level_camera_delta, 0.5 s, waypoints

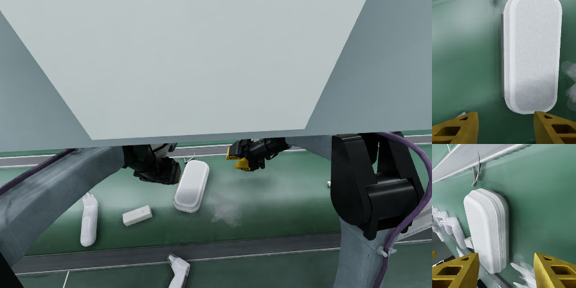R 58 553 390, -75 66 6, 64 75 -15, 40. L -140 501 301, 17 95 27, 97 -12 -20, 39. Camera 632, 0 77 64, 100 0 0

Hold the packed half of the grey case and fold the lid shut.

done
